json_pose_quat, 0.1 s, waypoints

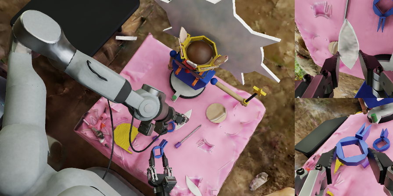R 256 31 113, 68 70 -22, 57 -69 -45, 46. L 420 37 135, 38 -37 -85, -5 91 -41, 28. Camera 158 -1 1275, 20 16 -97, 64 -77 0
{"right": {"position": [0.256, 0.031, 0.113], "rotation": [0.370, -0.771, -0.126, -0.502], "gripper": 0.046}, "left": {"position": [0.420, 0.037, 0.135], "rotation": [0.182, -0.066, 0.960, -0.204], "gripper": 0.028}}

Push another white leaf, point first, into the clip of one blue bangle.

{"right": {"position": [0.267, 0.024, 0.128], "rotation": [0.412, -0.765, -0.079, -0.489], "gripper": 0.000}, "left": {"position": [0.436, 0.014, 0.156], "rotation": [0.165, -0.094, 0.951, -0.245], "gripper": 0.000}}
